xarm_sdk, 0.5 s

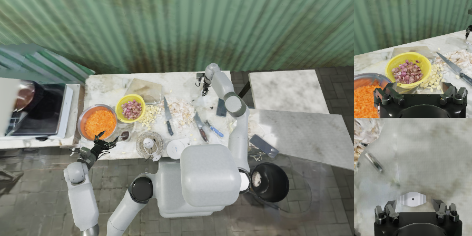R 668 -178 19, 1 7 -100, 99 -13 0, 71. L 297 439 274, 76 -32 -57, -39 -92 -1, 88. Camera 37 47 1308, 31 0 -95, -5 -100 -1
right.set_servo_cartesian([668.1, -177.9, 19.2, -179.8, -4.0, 82.5])
right.set_gripper_position(692)
left.set_servo_cartesian([296.6, 438.8, 274.0, -179.0, -55.0, -24.1])
left.set_gripper_position(850)

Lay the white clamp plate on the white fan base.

right.set_servo_cartesian([667.5, -176.0, 12.4, -179.7, -4.0, 82.6])
right.set_gripper_position(700)
